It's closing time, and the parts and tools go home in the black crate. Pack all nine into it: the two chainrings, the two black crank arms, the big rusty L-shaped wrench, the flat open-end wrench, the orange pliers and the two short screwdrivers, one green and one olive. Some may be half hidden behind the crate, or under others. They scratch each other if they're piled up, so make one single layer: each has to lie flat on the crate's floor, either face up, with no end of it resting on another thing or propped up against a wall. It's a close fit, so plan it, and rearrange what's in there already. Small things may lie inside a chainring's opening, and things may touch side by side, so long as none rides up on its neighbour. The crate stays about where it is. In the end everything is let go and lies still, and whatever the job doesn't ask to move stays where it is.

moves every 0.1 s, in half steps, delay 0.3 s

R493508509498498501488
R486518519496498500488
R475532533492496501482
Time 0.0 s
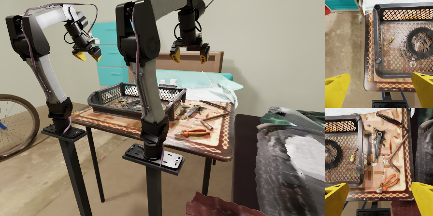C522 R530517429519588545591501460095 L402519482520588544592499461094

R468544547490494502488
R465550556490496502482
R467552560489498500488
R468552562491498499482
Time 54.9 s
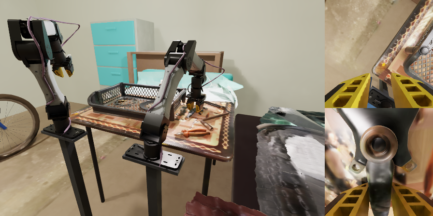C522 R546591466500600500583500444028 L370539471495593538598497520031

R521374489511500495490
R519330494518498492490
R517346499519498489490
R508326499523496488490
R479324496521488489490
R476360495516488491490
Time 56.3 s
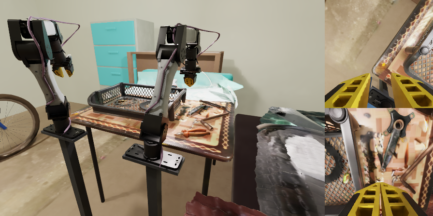C522 R536553467504599512591501460000 L370539471495593538598497520031

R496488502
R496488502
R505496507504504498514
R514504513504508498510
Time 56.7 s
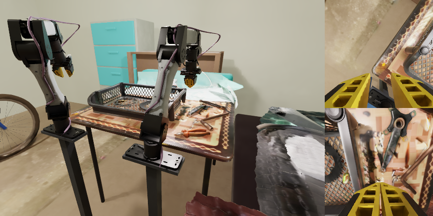C522 R538554467504599511590501457001 L370539471495593538598497520031

R533518521503518497518
R548530530501524497510
R558538534503530497516
R565540531505532496511
R561540526505532496516
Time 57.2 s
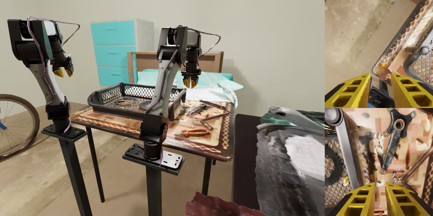C522 R541559470504599510588501452022 L370539471495593538598497520031

R554534525506528493512
R543526525506522493506
R534522518506516493500
R529518516506514493500
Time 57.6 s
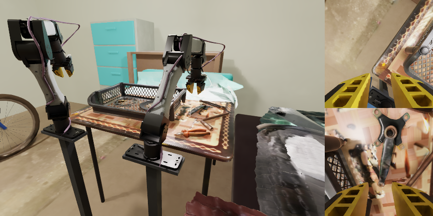C522 R548567473505599509581501441041 L370539471495593538598497520031

R526514510504512494500
R522518506500510496500
R517522499499508498500
R516520497499506498500
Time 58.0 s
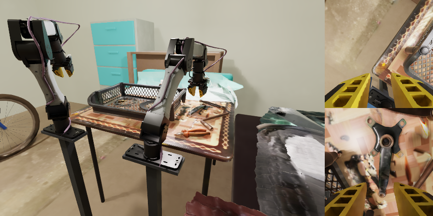C522 R551571476508599512577501436041 L370539471495593538598497520031

R514518498501506497500
R513516499
R512516497
R510508498
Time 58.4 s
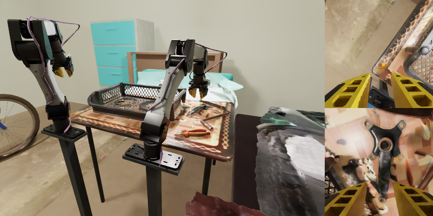C522 R552574476508599511576501435041 L370539471495593538598497520031

R510502498
R510496498
R509496496
R509496496
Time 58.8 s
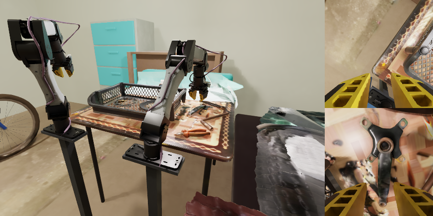C522 R553576476508599511576501435041 L370539471495593538598497520031

R509496496
R509496496
R509496496
R508496494
R509496496
R509496496
R508496494
R508496494
R513514494
R516532491499506498500
R516530491
R515530495
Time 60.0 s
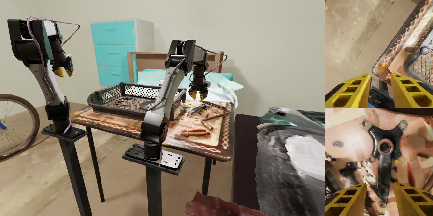C522 R553577477508599512576501435041 L370539471495593538598497520031

R514526503
R512526502
R511526500
R511524500
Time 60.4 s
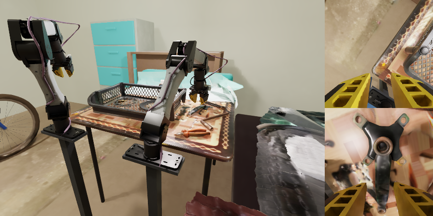C522 R554582476508599511575501434041 L370539471495593538598497520031

R508524499
R507524497
R508522499
R510520498
